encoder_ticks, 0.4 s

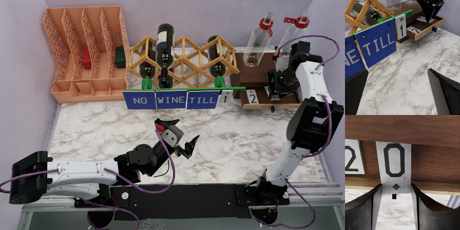R joints -16 108 95 -60 -6 -18, 383 -395 121, 31 3 -95, 7 -100 -1, 39. L joints -79 61 27 41 -34 3, 173 -10 236, 73 -67 9, -68 -74 0, 86. Camera -170 42 941, 49 -1 -87, -1 -100 0
1870,3275,3134,1360,1976,1848,39,1154,2744,2350,2514,1660,2083,86

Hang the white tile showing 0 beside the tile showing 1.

1870,3249,3145,1343,1979,1853,0,1154,2744,2350,2514,1660,2083,86
